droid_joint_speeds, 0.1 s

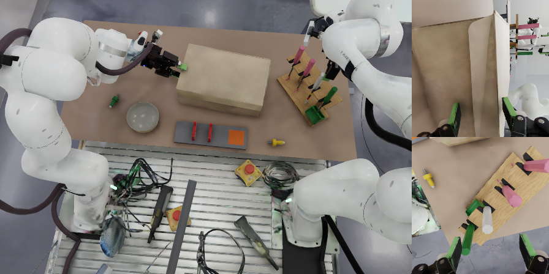R joints 24 -34 -19 -135 -10 104 -65, 392 -399 264, 1 0 -100, 98 -21 1, 82. L joints -6 10 -4 -134 -79 109 54, 449 105 95, -13 -93 -35, -5 -35 94, 60. Camera -248 -25 1162, 37 1 -93, 8 -100 1

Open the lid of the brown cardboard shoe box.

[0.00, 0.00, 0.00, 0.00, 0.00, 0.00, 0.00, 0.00, 0.00, -0.04, 0.00, -0.06, -0.06, 0.01, 0.02, 0.28]
